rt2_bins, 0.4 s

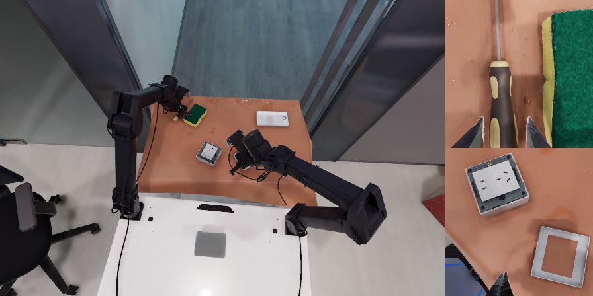R 214 -78 159, 38 42 -82, 74 -68 0, 0. L 486 214 26, 29 -14 -95, -43 -90 0, 30. Camera -177 -40 979, 46 3 -89, 9 -100 1

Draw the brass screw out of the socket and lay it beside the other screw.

0 128 128 128 128 128 128 255 114 119 148 115 122 100 165
